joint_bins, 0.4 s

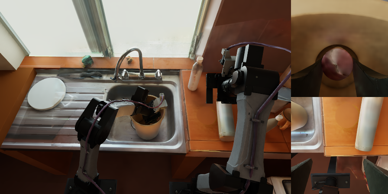R joints -12 85 111 -86 -5 -10, 276 -279 325, 51 -2 -86, -2 -100 1, 87. L joints -28 121 70 -6 34 39, 370 -48 -8, 15 -70 -70, -97 -23 2, 47. Camera -81 -29 872, 55 4 -83, 4 -100 -2

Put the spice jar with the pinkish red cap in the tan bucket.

128 128 128 128 128 128 255 128 128 129 128 128 129 178
